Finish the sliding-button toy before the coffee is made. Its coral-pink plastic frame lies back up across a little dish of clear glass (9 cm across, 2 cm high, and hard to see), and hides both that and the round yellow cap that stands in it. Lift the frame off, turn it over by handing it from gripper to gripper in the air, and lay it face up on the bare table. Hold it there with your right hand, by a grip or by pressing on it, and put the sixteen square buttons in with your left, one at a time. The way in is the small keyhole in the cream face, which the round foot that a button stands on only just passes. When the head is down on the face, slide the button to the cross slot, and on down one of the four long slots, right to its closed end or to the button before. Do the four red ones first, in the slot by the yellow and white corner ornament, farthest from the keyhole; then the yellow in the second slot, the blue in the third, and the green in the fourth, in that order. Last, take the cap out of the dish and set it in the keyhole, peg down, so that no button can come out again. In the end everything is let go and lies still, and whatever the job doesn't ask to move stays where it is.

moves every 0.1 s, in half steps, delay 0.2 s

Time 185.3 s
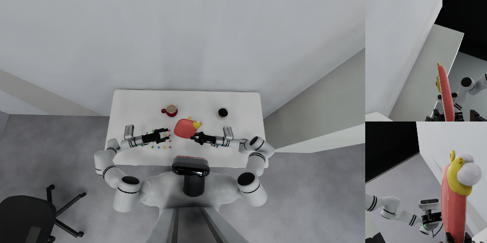C572 R508746300402484511501552586018e592709281 L476741302597486521514460409051e401711257

R506488495512494499490 L511498489498510498500
R505488494510494499490 L511498487498510498500
R505488494510494499490 L513498487498510498500e512512501
R504492496506496499490 L509498491498506498500e508510497
R502494500 L505502494
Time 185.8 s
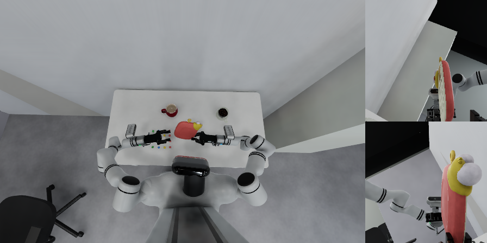C572 R509744299401484504497544590018e591707282 L478739299598485512505458409051e403712259

L502502496
hold
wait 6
L517496507
L529492514500500498500
L521494510
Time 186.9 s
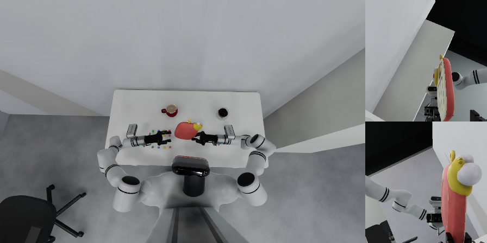C572 R509743299401484503496542590018e592706283 L480740299598484512504458410051e404713258

L521494506
L525494506502500498500
L521492506
L514494505
L512496503
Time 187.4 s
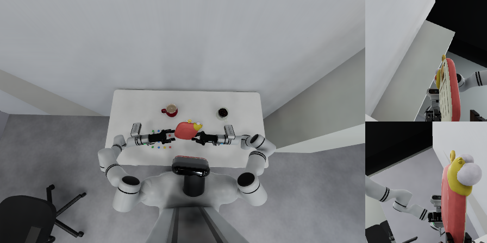C572 R509743299401484503496542590018e592706283 L486739301598483512504458409051e405713259

L512496505
L514496503
L512496505
L512496505
L508496503
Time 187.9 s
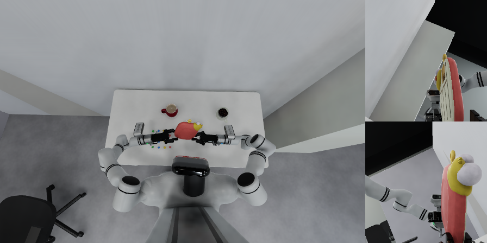C572 R509743299401484503496542590018e592706283 L489738301598483512503458409051e405713260

L502496502
L498498502
L498498504500500500460
L498498504500500500460
L500498502500500500463
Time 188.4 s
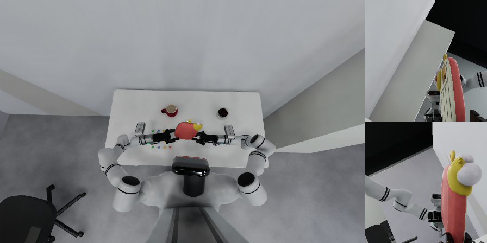C572 R509743299401484503496542590018e592706283 L490738301598483512503458409038e405713260

L500500502500500500481
L500500502500500500483
L498500502500500500483
L498500502500500500483
hold
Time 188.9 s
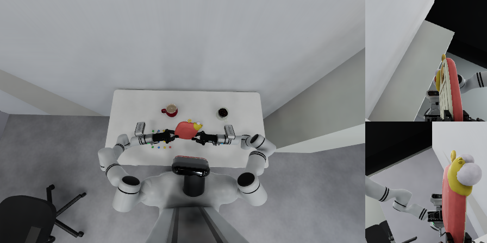C572 R509743299401484504497542591018e592706283 L490737301598482511503458409018e405713260

hold
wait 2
R500500498500498500533
R500500498500498500533
R500500500500500500526
R500504504500502498507 L502498496
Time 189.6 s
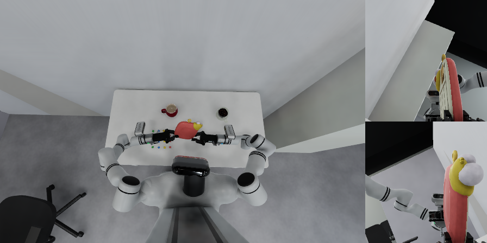C572 R509743298401484502495542590043e592706283 L490738302598483512504458409018e405713260

R500504504 L502498496
R501502506 L502498496
L502500496
hold
hold
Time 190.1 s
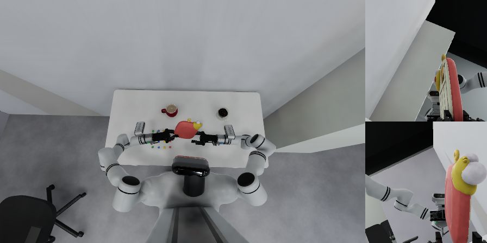C572 R509743298401484503496542591049e592706282 L490737302598483512503458409018e405713260

R526504500
R552508499
R566520494503498494500
R564530492505498488500
R556530495505498488500
R544540496510496479513 L500514498515500507490
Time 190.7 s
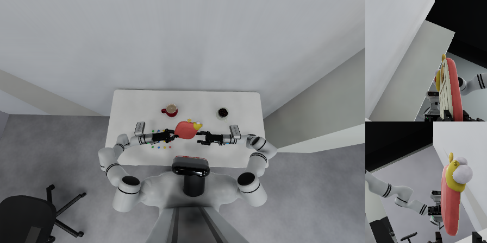C572 R521747298401489502497540591049e594707280 L490737301598482511503458409018e405713260

R532552493514494471513 L499530494527502514490
R526558498515492467508 L500536496532502517490
R524554500515492467500 L500534496533502515490
R522554500515492467500 L500536496531500515490
R524554502515494467500 L500536496531500515490
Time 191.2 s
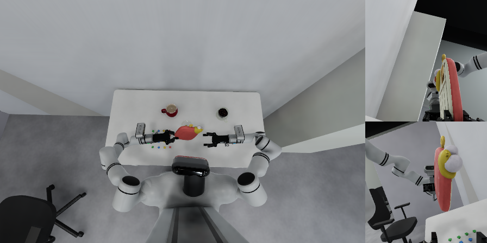C572 R529760297401514497501530595062e597702281 L490744300599491507505481402018e406713261

R524554502517494466500 L498536498532500517490
R524554500517492466500 L496538500532500517490
R524554502515492467500 L496536498532502517490
R524554502515494467500 L496536498532502517490
R524552502515494467500 L496536498534500517490
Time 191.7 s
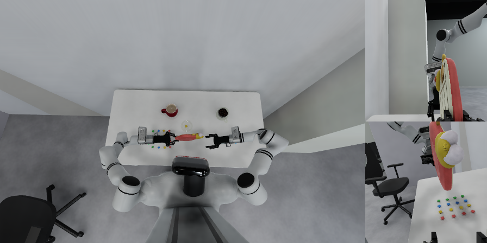C572 R535775297410543495502516599062e598690286 L490754298600503504504511401018e406712262

R524552502515492467500 L496538498534500517490
R524552504517492466500 L494538499532500517490
R524552504517494466500 L494536501532500517490
R514530503508498479500 L494536499532500517490
R504508504501500494500 L492538499532500517490
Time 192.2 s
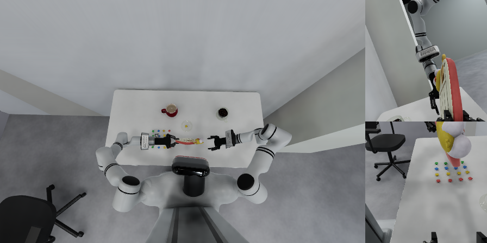C572 R541789297427569498498501600062e596681290 L491763296598516506498542409018e403711260

L492538499531500515490
L494538499531500515490
L496536498532500517490
L494536499532498517490
L492538499532498517490
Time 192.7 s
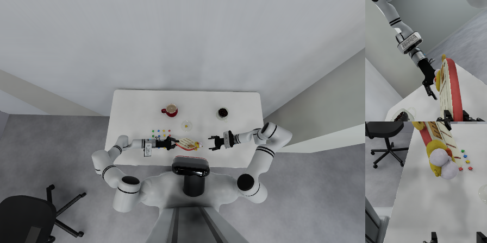C572 R542790297429571499498500600062e595679290 L490772294595528511489566426018e400710255

L492540497532500517490
L494536499532500517490
L494536499531500515490
L494536497531500515490
L498538496531498515490
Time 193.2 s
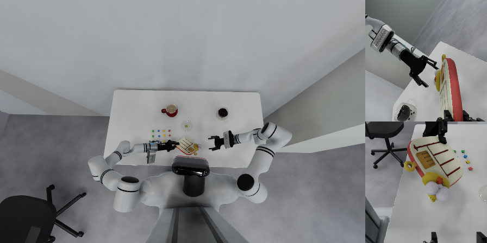C572 R541790297429571499498500600062e595679290 L489782293591537520477584450018e398712248

L500532496529500514490
L498528498523500512490e504512476
L498522500519498510490
L500514500508498505490
L500510500506498503490
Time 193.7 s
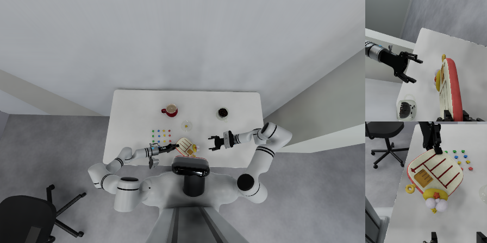C572 R541790297429571499498500600062e595679290 L489789292586541529466590472018e398715240

L498512502510500505490
L496516500513500507490
L498516500513498507490
L496518500513498507490
L500508500508500503490
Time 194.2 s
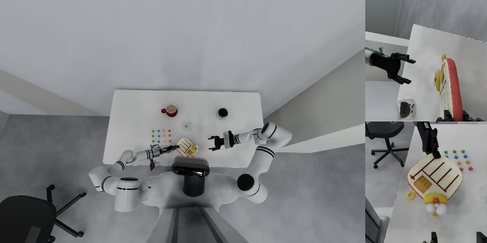C572 R541790297429571499498500600062e595679290 L489793292584542533461591482018e399717237

L498504502
L496502504
L496502504
L496502504
hold
hold
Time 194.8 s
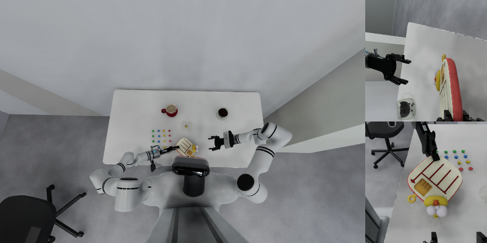C572 R541790297429571499498500600062e595679290 L489793291584542534461591484018e401718235

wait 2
L500510502
L500520504
L503520506
L505518508
L504522504500500498514
L504524500
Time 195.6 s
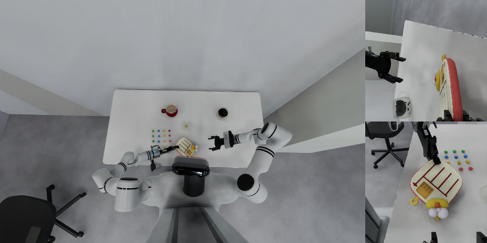C572 R541790297429571499498500600062e595679290 L488798293583543535460590484018e403721236

L502526498498500500505
L506520501
L504518502
L504518500
L504514500502500498506
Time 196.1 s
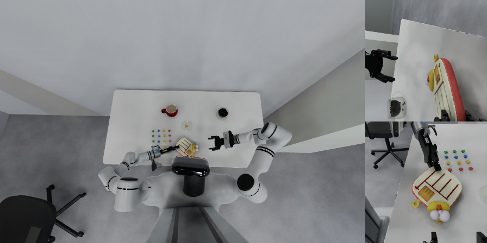C572 R541790297429571499498500600062e595679290 L488805293583543534460590483026e408724238

L504512500502500498506
L504510500500500500506
L504506500
hold
hold
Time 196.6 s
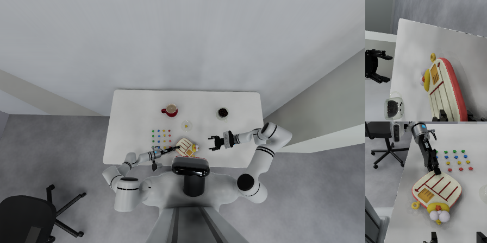C572 R541790297429571499498500600062e595679290 L489808293583543535461590484033e411727239

L488500495
L475500490
L465500489
L463500487
L465482489496502504500
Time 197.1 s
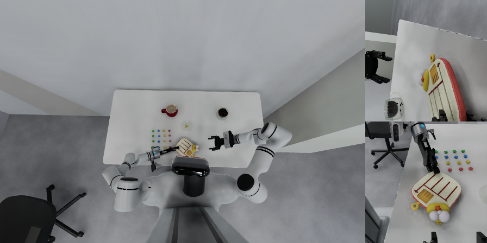C572 R541790297429571499498500600062e595679290 L486808291584542535461591484033e409725239

L467466491495506506500
L478472502491514517494
L487490509484520525494
L496488520486524527500
L494490521486524529500
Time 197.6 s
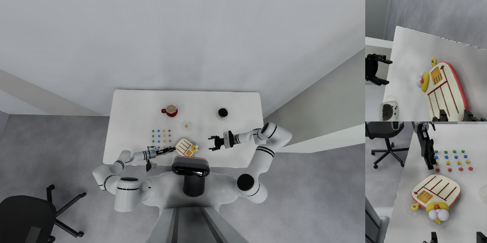C572 R541790297429571499498500600062e595679290 L482802290582552523452585479028e402716244

L496488522486524529500
L498486524488526527500
R488512497 L500486526490526529500
R477524494 L502488522489524531500
R469530491 L504486526493520533500
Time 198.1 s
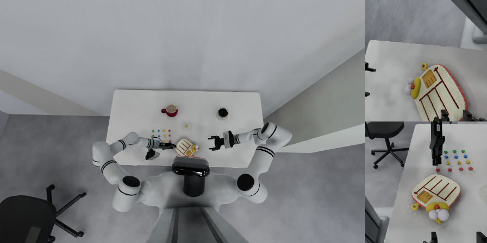C572 R541791297429571499498500600062e594681290 L481800293568573497428566478028e404700269

R469532491 L506488526497520532500e564452565
R469532491 L508490523501518534500e567458552
R471530490 L506496520503516536500
R481518494 L505496512504512522500
R483516493 L507494511508508517500
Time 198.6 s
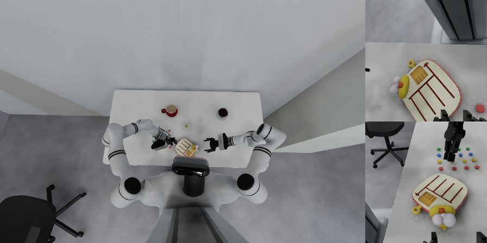C572 R533798295429571499498500600062e592686291 L482798299541590486409539486028e419687287

R484520497 L497500510506504524500e535482515
R481520494 L507496511508508519500
R488512497 L503498506505506512500
R494504501 L501500508507506515500
L499500512510504523500e543492510
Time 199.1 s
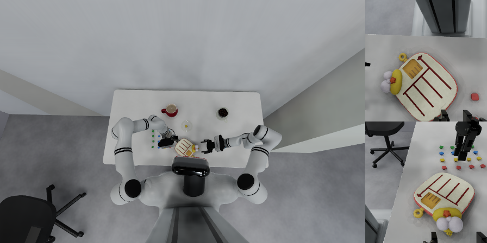C572 R529802293429571498498501600062e590690291 L483797302526596489404526491028e431681292

L505498508510506523500
L505498508510506523500
L501498510510506523500
L501500512510506523500
L501500508505504514500
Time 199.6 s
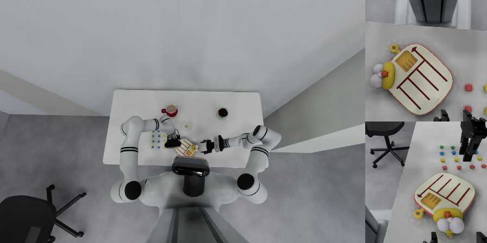C572 R529802293429571498498500600062e590691291 L483797305506600498400506494028e441678294

hold
hold
hold
hold
R492508497 L496502498500516500500
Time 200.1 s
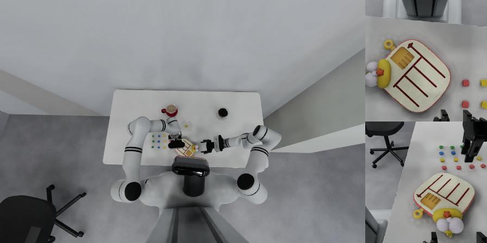C572 R529802294429571499498500600062e590691291 L483797306500600500400500495028e446679294

R484516495 L494504495500532500500
R479518492500502500500 L493506491500536500500
R479520492 L495504490500536500500e480522498
R481518492 L493504493500536500500e476528496
R483518493498502500500 L489508489500536502500
R486516495 L493506489500536502500
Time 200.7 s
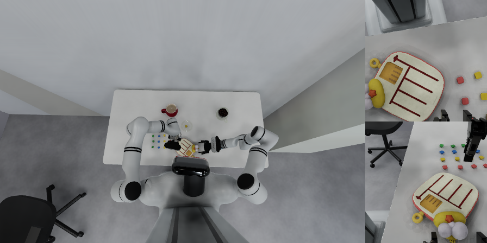C572 R525807293429571500499500600062e588695290 L482798305500600500404500528028e444681294

R486514495 L497504488500538500500
R486514497 L495504490500538500500e479526494
R486514497 L495504492500536500500e475532492
R492510497 L489508489498534500500
R498502496 L493506487498536500500
